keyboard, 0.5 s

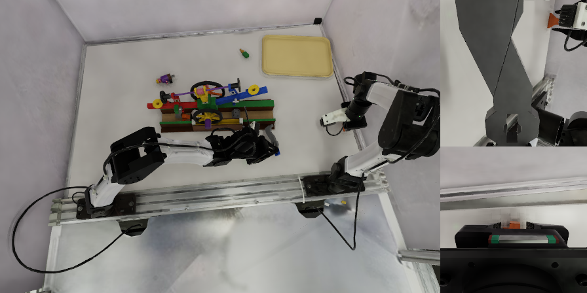R 478 860 416, 19 98 1, 5 0 -100, 36. L 176 806 292, 85 49 16, 48 -87 11, 19. Camera 885, -1 93 36, 100 2 0

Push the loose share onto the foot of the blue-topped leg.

R> d1 s1 x10 L> x19
